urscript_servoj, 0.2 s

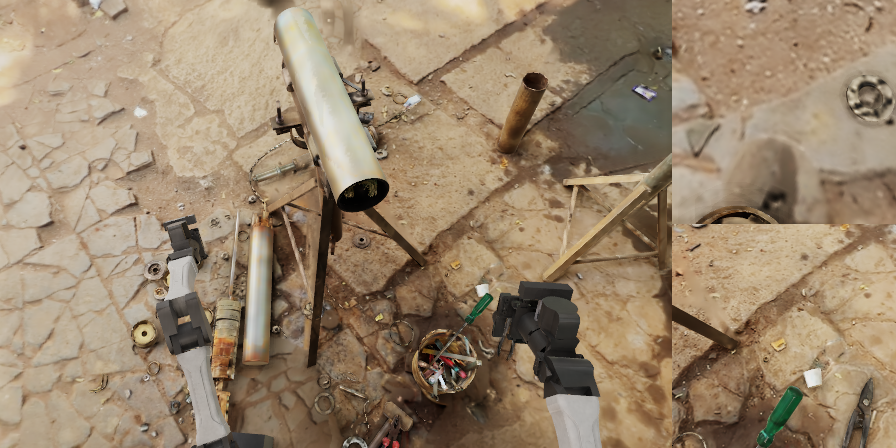R joints 0 72 71 -41 -1 0, 334 -304 415, 74 3 -68, 2 -100 -2, 73. L joints 23 168 133 -16 1 0, 583 554 51, 58 23 -78, 38 -92 1, 22. Camera 39 75 1387, 46 3 -89, 7 -100 1
servoj([0.0068, 1.2546, 1.2353, -0.7230, -0.0162, 0.0082]) # right
rq_move(3) # right
servoj([0.3971, 2.9315, 2.3232, -0.2836, 0.0102, 0.0025]) # left
rq_move(178) # left

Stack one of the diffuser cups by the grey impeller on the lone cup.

servoj([0.3891, 2.9872, 2.3562, -0.2718, -0.0011, 0.0015]) # left
rq_move(180) # left
